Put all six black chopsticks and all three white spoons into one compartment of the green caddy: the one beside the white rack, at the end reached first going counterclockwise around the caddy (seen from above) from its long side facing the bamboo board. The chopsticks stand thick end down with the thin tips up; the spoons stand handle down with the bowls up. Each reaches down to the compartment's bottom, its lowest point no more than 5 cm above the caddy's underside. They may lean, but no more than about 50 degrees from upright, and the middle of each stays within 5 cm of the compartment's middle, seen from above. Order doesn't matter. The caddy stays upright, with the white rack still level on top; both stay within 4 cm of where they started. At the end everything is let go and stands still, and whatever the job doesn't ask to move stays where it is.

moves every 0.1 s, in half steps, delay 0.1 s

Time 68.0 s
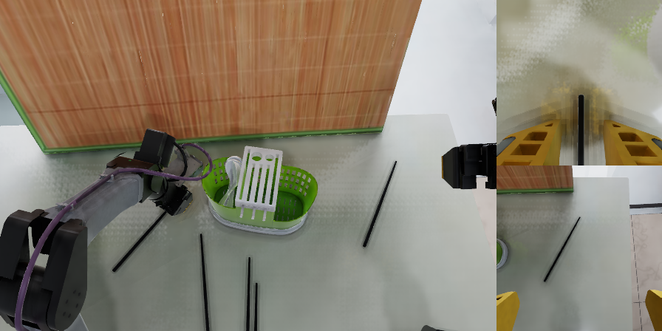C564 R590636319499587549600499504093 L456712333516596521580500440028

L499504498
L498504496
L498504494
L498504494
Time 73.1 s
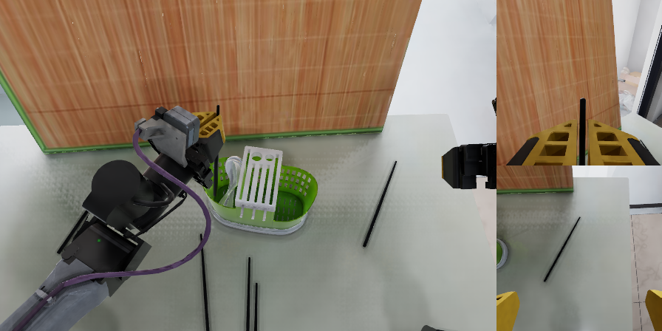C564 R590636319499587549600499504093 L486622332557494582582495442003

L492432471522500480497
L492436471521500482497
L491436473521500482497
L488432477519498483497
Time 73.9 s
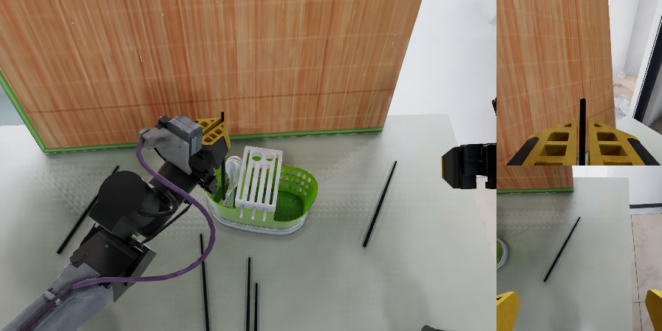C564 R590636319499587549600499504093 L488623330558491581581492442003

L485432480519498488497
L488438481517500488497
L490454487512500493497
L496474495507500495497
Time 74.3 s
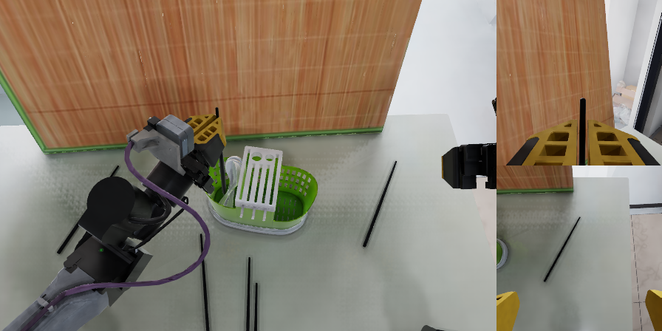C564 R590636319499587549600499504093 L486616328557483581581493442003

L500490500
L501494502
L501496502
hold
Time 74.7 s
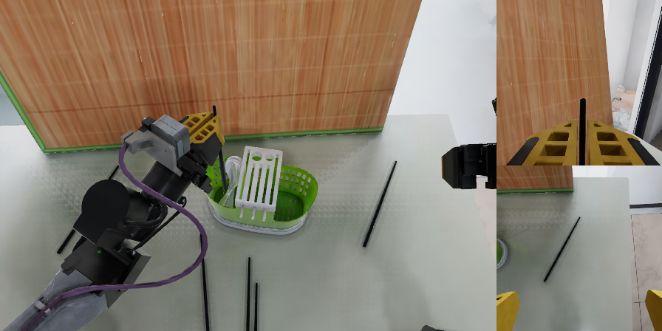C564 R590636319499587549600499504093 L486614327556480580581493442003

L501496502
hold
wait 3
L501506502
L501506502
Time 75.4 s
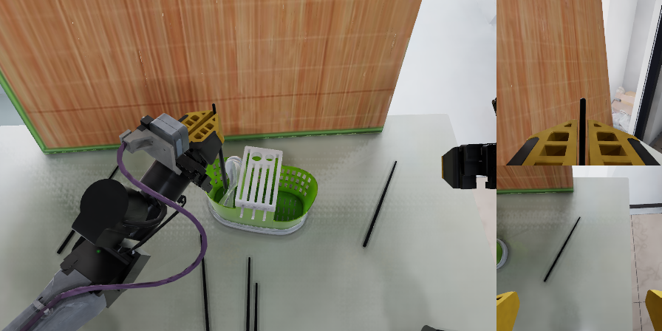C564 R590636319499587549600499504093 L486613327556479580581493441003

L501506502
L501506502
L501506502
L501506502
L501506502
L500514500502500499497
L499524498506500498497
L499542498507500495497
L499566498507500495497
L500584500
L499586498
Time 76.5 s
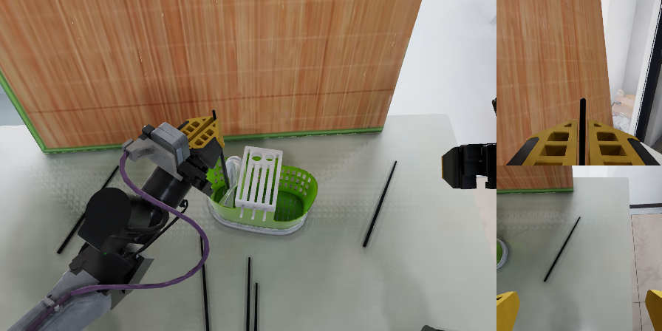C564 R590636319499587549600499504093 L486619327556477580581493441003

L498584496
L498584496504500498497
L498584496
L498576494502500499497
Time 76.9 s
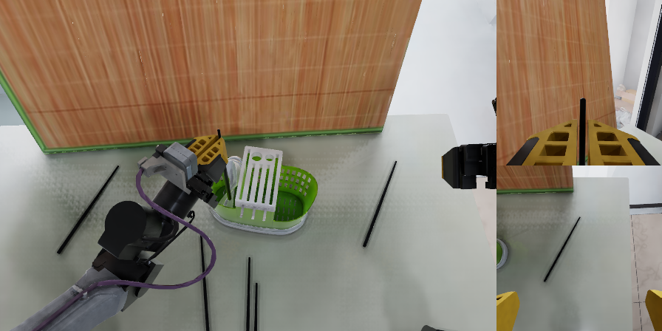C564 R590636319499587549600499504093 L487633328556479580581493441003

L497556493
L494544492504500498497
L494538492502500499497
L494544492
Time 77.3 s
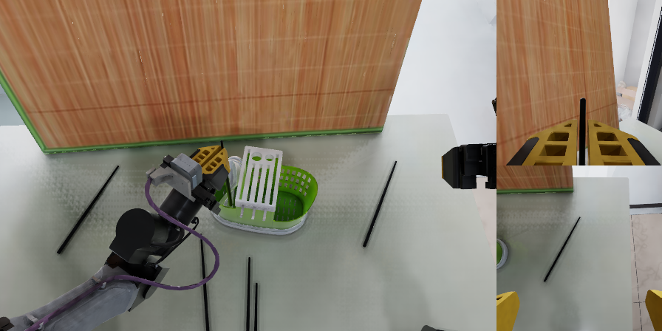C564 R590636319499587549600499504093 L487641328556479580581492441003

L497544493
L495542493
L494538492
L494536492499500503497
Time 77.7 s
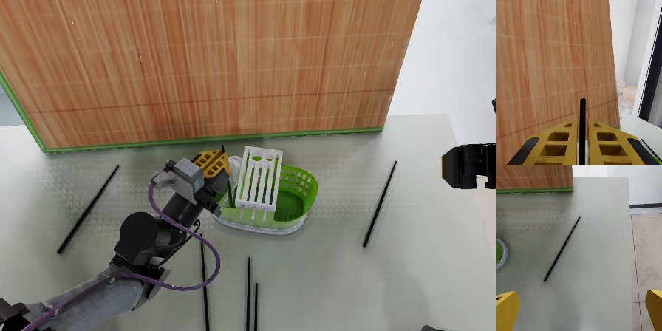C564 R590636319499587549600499504093 L487645329556479580581492441003

L494540492
L497546493495500504497
L497546493493500505497
L495542493494500507497
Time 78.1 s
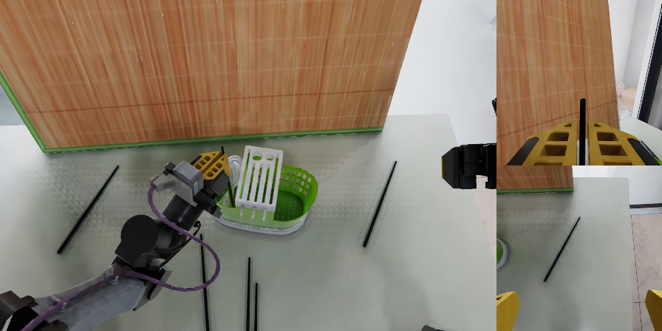C564 R590636319499587549600499504093 L487647329556477580580492441003

L495534493496500506497
L495532493496500506497
L495532493496500506497
L494532492496500506497
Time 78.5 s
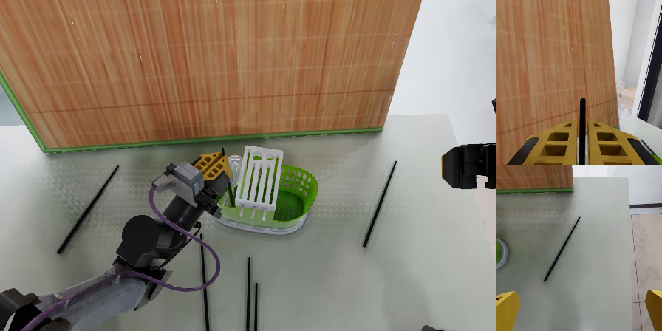C564 R590636319499587549600499504093 L487648328556478580580491441003

L498526494498500505497
L498514496
hold
L499496498
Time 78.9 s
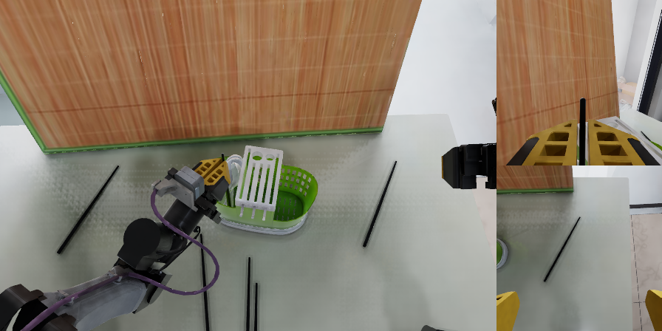C564 R590636319499587549600499504093 L486652328556481580581491441003

hold
hold
L501498497500500500523
L501500497500500500523
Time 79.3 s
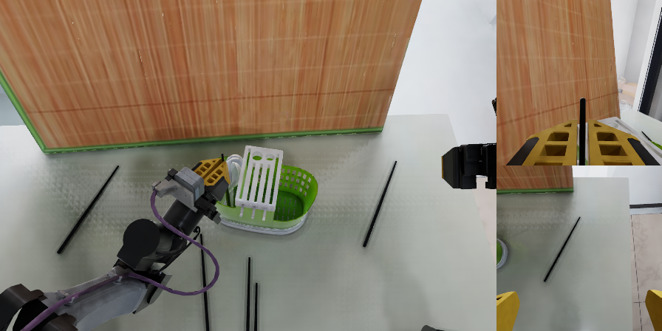C564 R590636319499587549600499504093 L486652328556480580581492441006

L500500500500500500516
hold
hold
hold
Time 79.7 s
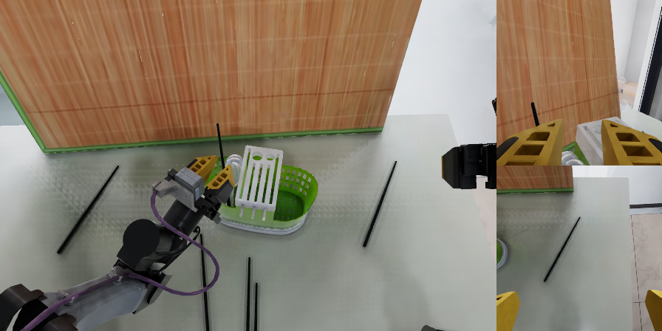C564 R590636319499587549600499504093 L486652328556480580581493441025

L493500488498500501500
L484502478496500502500
L473524466481500506500
L463538459469498509500
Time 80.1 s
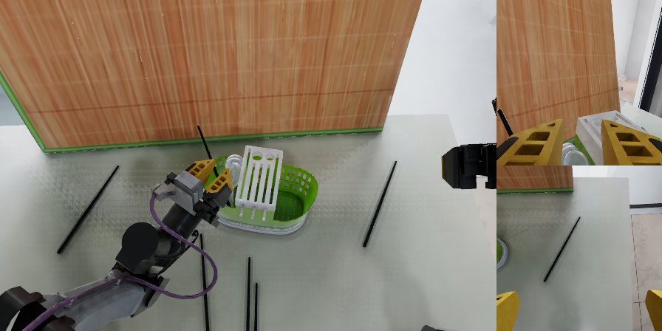C564 R590636319499587549600499504093 L485653326557482581581493442025

L471538469469500509500
L474552485458496509500
L473566498447492509500
L468572503439488511500
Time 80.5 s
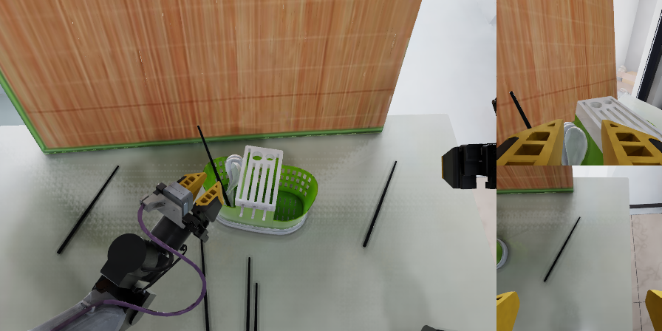C564 R590636319499587549600499504093 L481655320557493582581490442025

L465566504437486510500
L465556504437482511500
L466546501439480511500
L464538491440480512500
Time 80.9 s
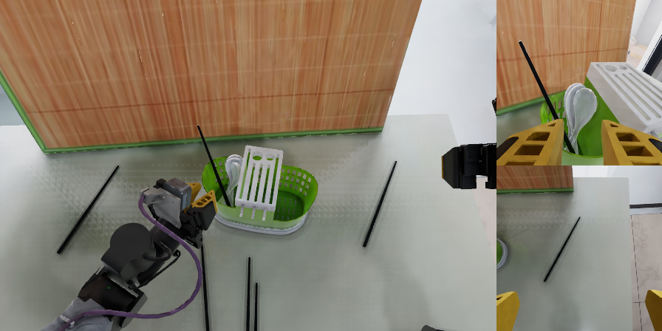C564 R590636319499587549600499504093 L478664319553518583584481450025

L462538482438478513500
L460534472440478512500
L457530464441476514500
L458530457443476513500
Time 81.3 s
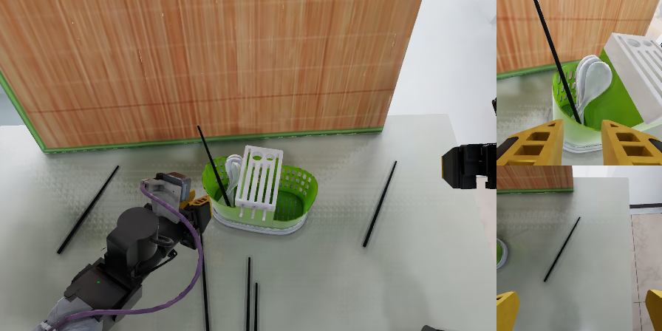C564 R590636319499587549600499504093 L474669317546543578589475462025

L460528452445476513500
L464532450446476512500
L467534449447476509500
L475542456450476510500
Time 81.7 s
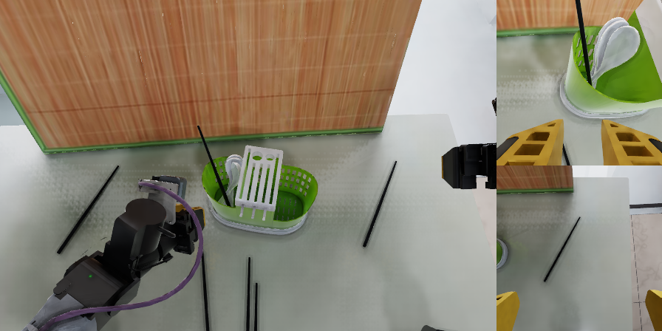C564 R590636319499587549600499504093 L470674312536563568593473476025

L479552461450476510500
L486566467451476512500
L487570471453476513500
L492566477458478514500
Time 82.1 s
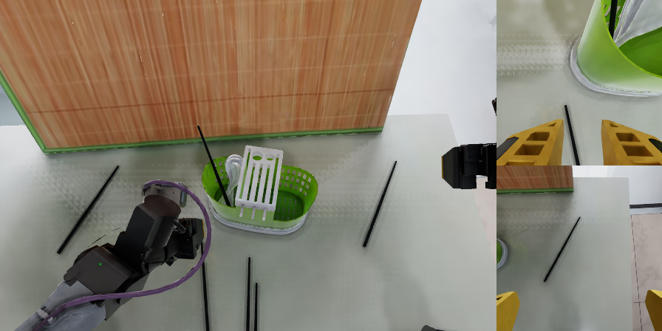C564 R590636319499587549600499504093 L469683307527579554596473490025

L495556483464480513500
L495544487472482510500
L496522491482486508500
L497514493483488507500
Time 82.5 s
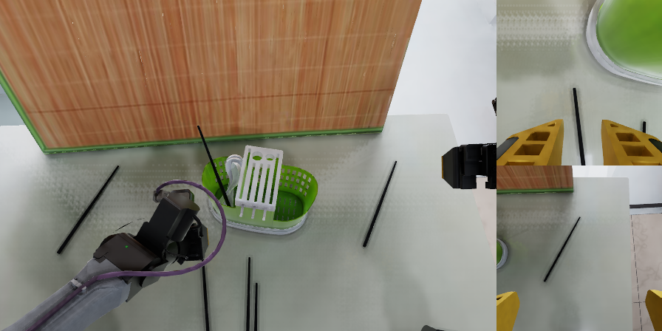C564 R590636319499587549600499504093 L469695305520589541598478501025

L498512494483488507500
L498514494482488508500
L496516491482490510500
L495512489484492509500
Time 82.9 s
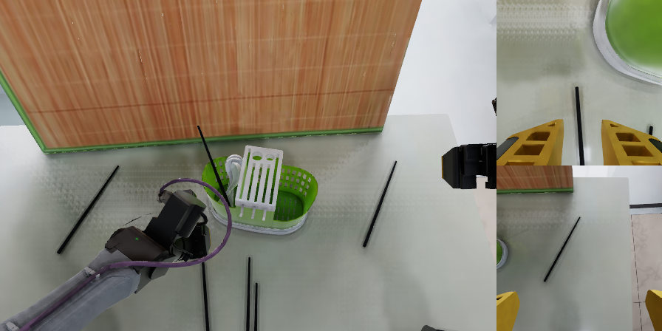C564 R590636319499587549600499504093 L469698305517592536598480505025

L495510489484492509500
L495510489483492507500
L495510489483492507500
L495506489487492505500
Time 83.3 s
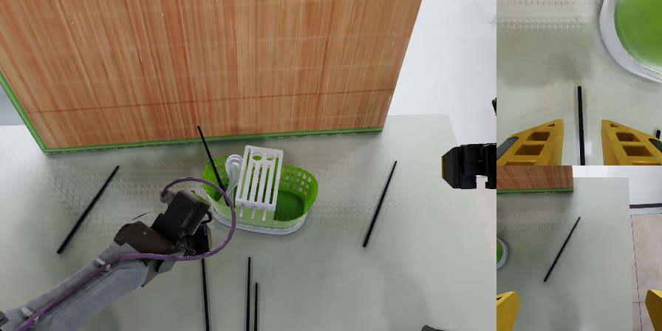C564 R590636319499587549600499504093 L469701305514594532598482508025

L495500489489494505500
L495496489491494504500
L495494489491494504500
L495494489491494504500
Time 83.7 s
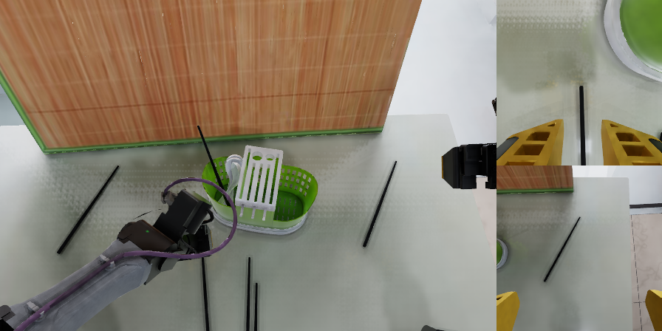C564 R590636319499587549600499504093 L469702305513594531598483509025

L495494489491496504500
L495496489492496506500
L495502487492498506500
L493504490493498505500
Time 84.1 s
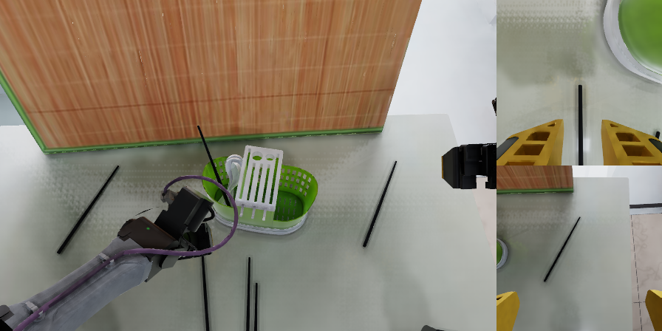C564 R590636319499587549600499504093 L470701305512595530598484511025

L493504494
hold
hold
L500498504
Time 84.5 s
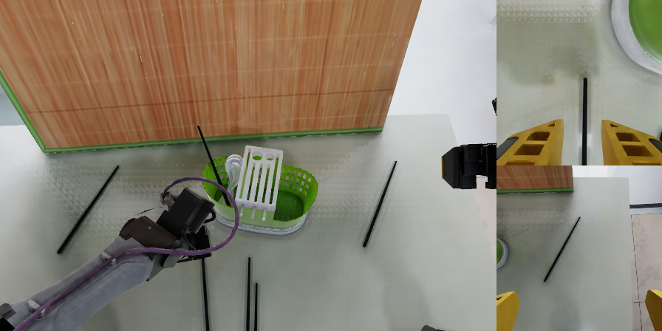C564 R590636319499587549600499504093 L469701303511596527598486512025

L502498504
L502498504
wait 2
L508512509504500498500
L515524515
L516522517506500498500
L513524516507500495500
L511520515507500495500
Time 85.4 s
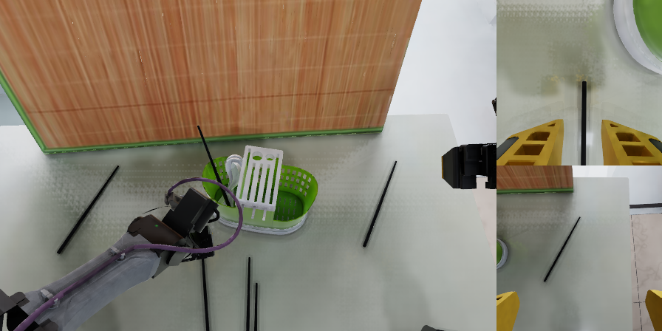C564 R590636319499587549600499504093 L470705304510596526598487512025

L507526510506500498500
L502532504
L500526500
L497526497
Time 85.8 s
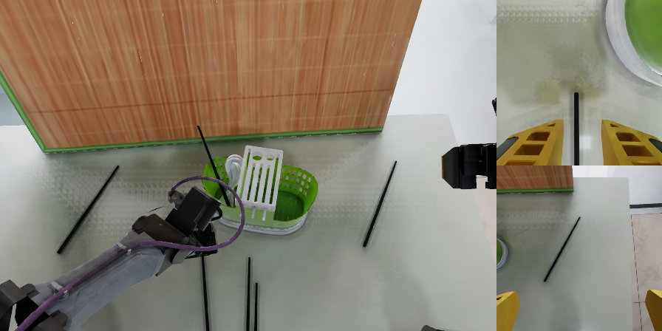C564 R590636319499587549600499504093 L471706306511595528598485512025

L496528495
L495534493
L494534492498500501500
L495526493
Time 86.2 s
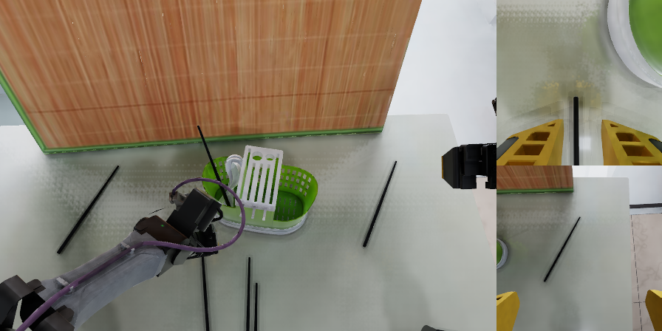C564 R590636319499587549600499504093 L472709306511595528598485512025

L495520493
L495516493
L495514493
L495516493
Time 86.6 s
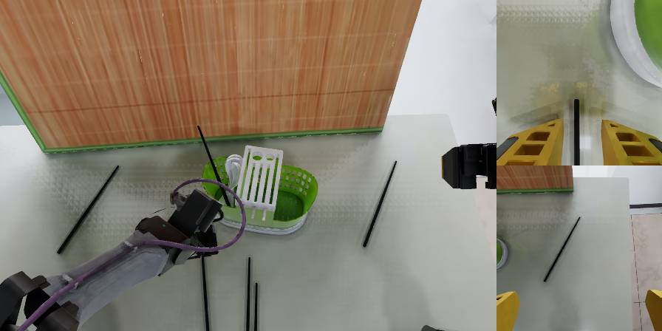C564 R590636319499587549600499504093 L472710307511596528598486512025

L494516492
L495514493
L497508497
hold
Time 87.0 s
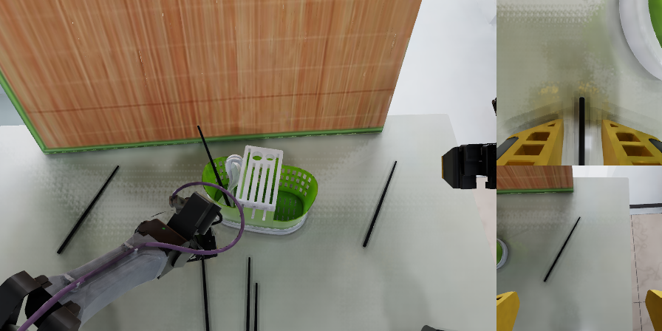C564 R590636319499587549600499504093 L471711306511596527598486512025

hold
hold
L498502496
L498502496
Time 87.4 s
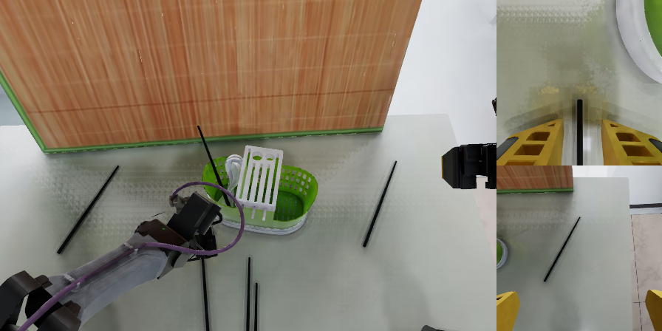C564 R590636319499587549600499504093 L471711306511595528598485512025

L498504496498500501475
L497506497498500501475
L499504498500500500492
hold
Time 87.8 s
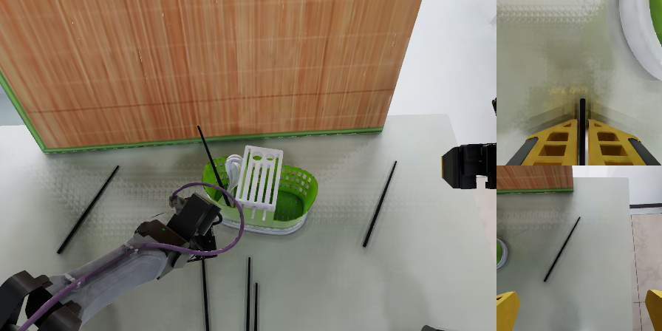C564 R590636319499587549600499504093 L471712306511595528598485512004

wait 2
L491478493501500502497
L483452486500498504497
L475414491517500499497
L469378504534502494497
L472366516548506490497
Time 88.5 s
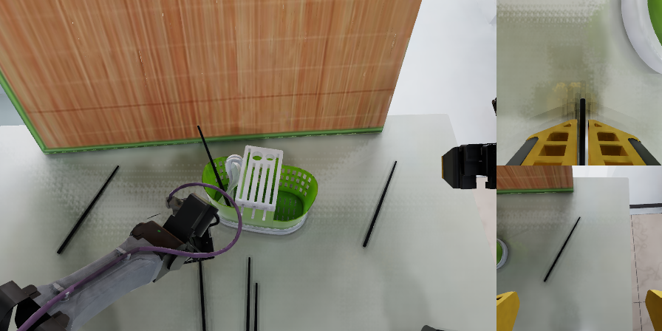C564 R590636319499587549600499504093 L470706305511595531598484512004

L474376520551510493497
L479392522549512497497
L487394530549514499497
L499382539555516496497
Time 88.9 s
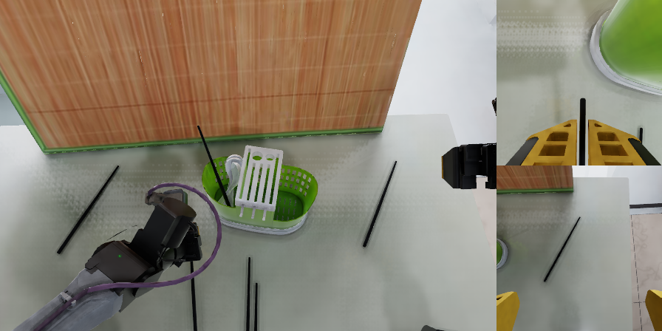C564 R590636319499587549600499504093 L467689306519584551597476503004

L506370545560516494497
L511358547562516493497
L516350548564516492497
L520336548566514492497
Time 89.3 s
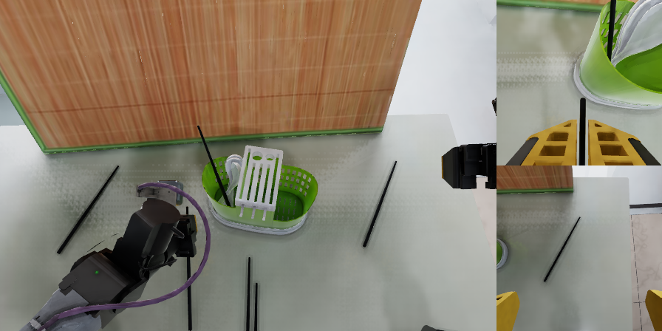C564 R590636319499587549600499504093 L468676310525571566596475490004

L517360540555510492497
L522340541558510488497
L524320542565510483497
L521336534557508485497
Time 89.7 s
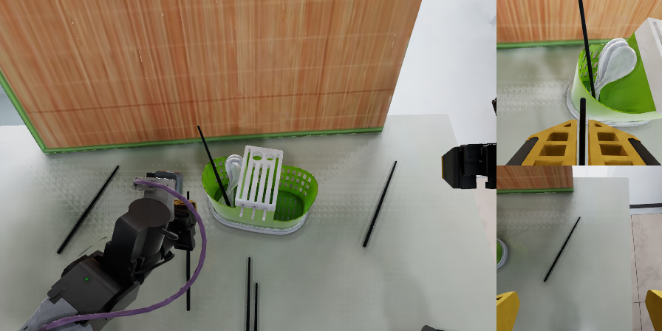C564 R590636319499587549600499504093 L470665314530558576595477480004

L521318534561508480497
L515348524550504485497
L519328524558506482497
L514350518549504483497
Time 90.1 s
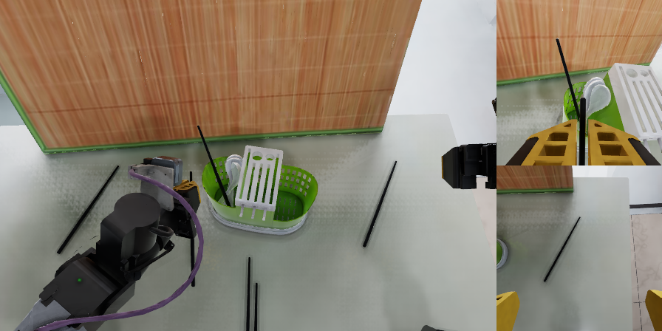C564 R590636319499587549600499504093 L472653318534544583594478473004

L519326518557506480497
L514348512549504481497
L517336514553506482497
L521332515557506480497
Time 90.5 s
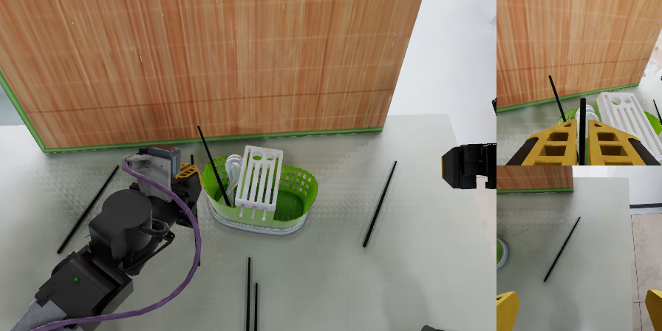C564 R590636319499587549600499504093 L474642321537530588592479468004

L517352510549506483497
L521360508548506484497
L523368508547508487497
L525370509547508487497
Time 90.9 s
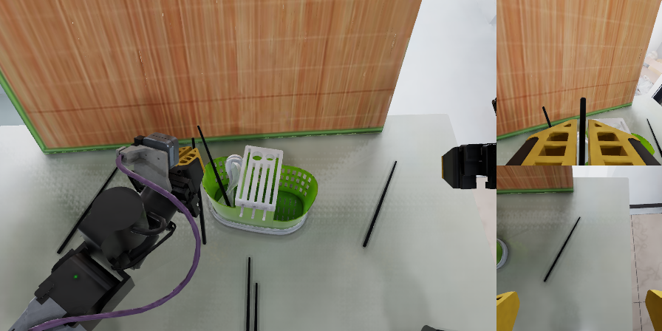C564 R590636319499587549600499504093 L476633324540516590591480464004

L525372507548508486497
L527376502547508487497
L528380499547510489497
L527388497545510489497
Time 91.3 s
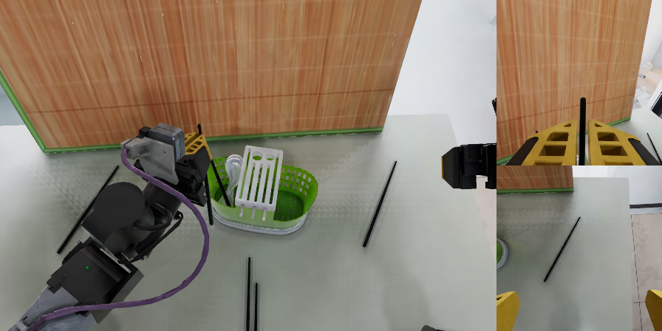C564 R590636319499587549600499504093 L480627327541506591590484460004

L524394496544508490497
L525400492540510492497
L523410488538510492497
L523420488536510493497
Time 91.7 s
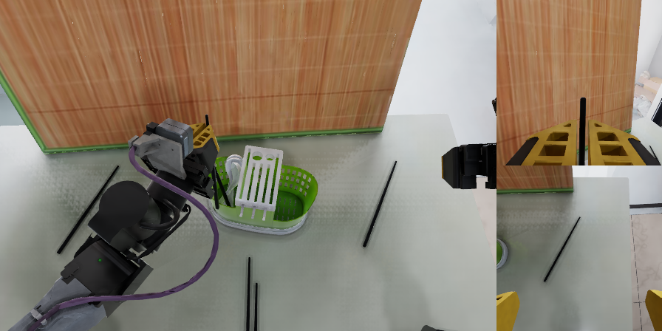C564 R590636319499587549600499504093 L482623329542497591590488458004

L525428487534510494497
L522436486528510495497
L515442485524508494497
L510446483522508495497
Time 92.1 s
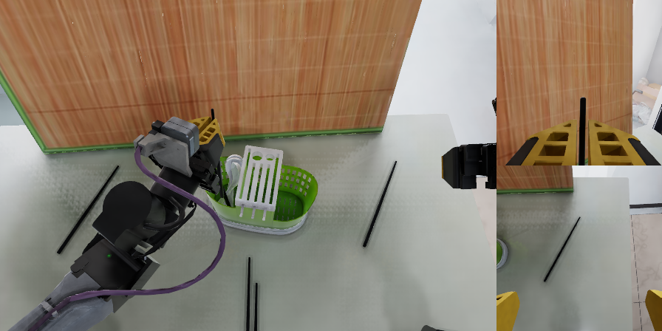C564 R590636319499587549600499504093 L485621330543490590589491456004

L508448483519508494497
L508452483517508495497
L508456483516508496497
L507462486514506496497
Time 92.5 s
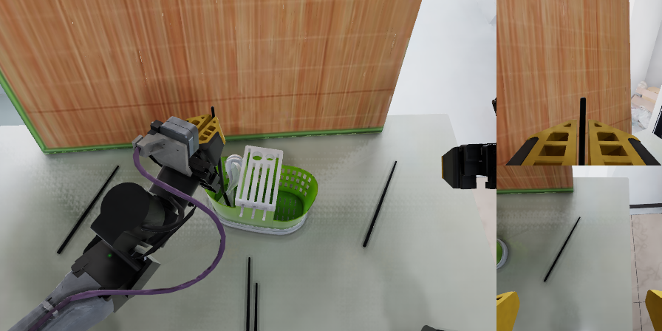C564 R590636319499587549600499504093 L485618329544486589589492455004

L505468487510506498497
L501474491507502497497
L498480494
L496482495
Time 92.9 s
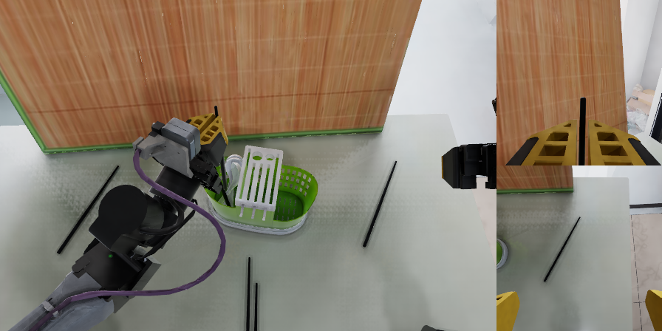C564 R590636319499587549600499504093 L486616328546483587588494452004

L496484495
L497486497
L497486497
L495488498
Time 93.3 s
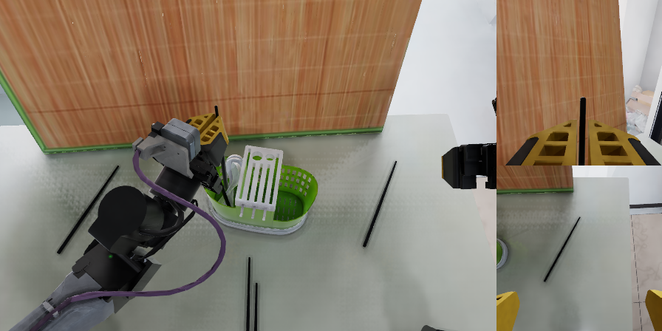C564 R590636319499587549600499504093 L487616328546482587587494452004

L496490500
L496494500
L498498501
hold
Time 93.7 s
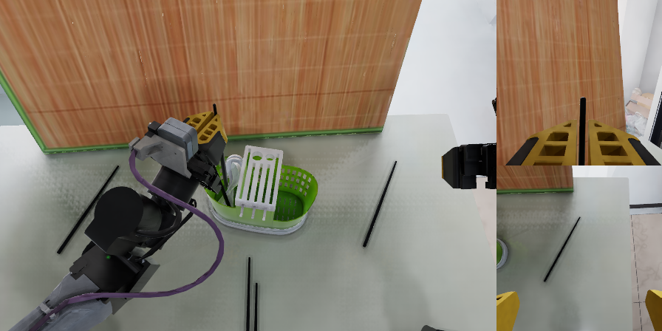C564 R590636319499587549600499504093 L486614327546481587587493452004

L499504503
L499504503
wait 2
L501504502
L501504502
hold
L500512500502500499497
L497522499505500496497
L497542497507500495497
L497568499507500495497
L501590502
